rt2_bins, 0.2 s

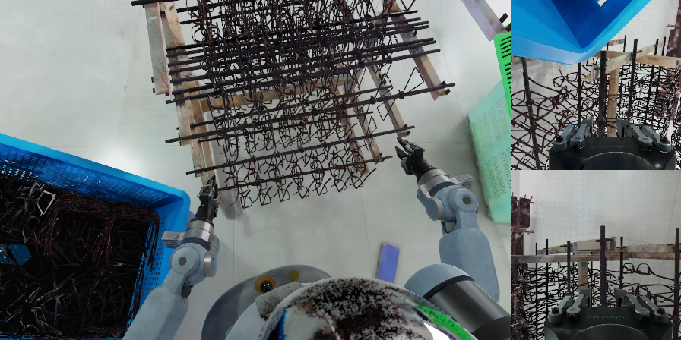R 380 -554 504, 83 -20 -53, -52 7 -85, 33. L 465 42 500, 78 -39 -50, 51 -7 86, 34. Camera 122 37 1389, 35 -13 -93, -35 -94 0

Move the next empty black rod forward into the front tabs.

1 128 128 128 128 128 128 172 128 128 128 128 128 128 170
